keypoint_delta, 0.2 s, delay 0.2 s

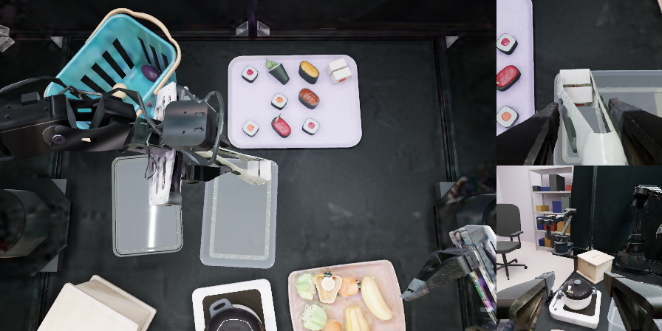R 195 407 -106, -93 0 -36, -36 -3 93, 55. L -43 461 99, 74 67 -3, -2 -2 -100, 28. Camera 707, -1 98 18, 100 1 0

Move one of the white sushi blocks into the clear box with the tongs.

R500500500500500500500500500 L495506494500502530499501474
